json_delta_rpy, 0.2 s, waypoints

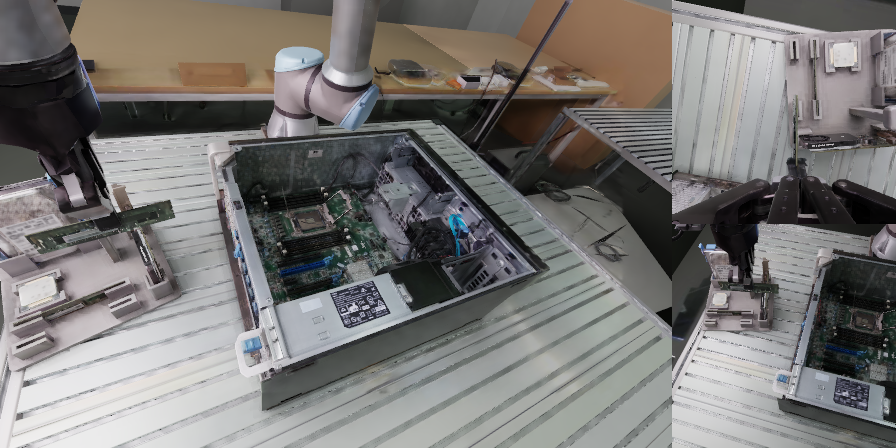R 439 -370 222, 0 0 -100, -98 -19 0, 2. Camera 727 -264 500, -57 38 -73, 39 91 18

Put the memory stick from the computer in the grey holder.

{"arm": {"position": {"x": 1.6, "y": -24.5, "z": -1.0}, "rotation": {"roll": 0.0, "pitch": 0.0, "yaw": 0.8}, "grip": 0.00}}
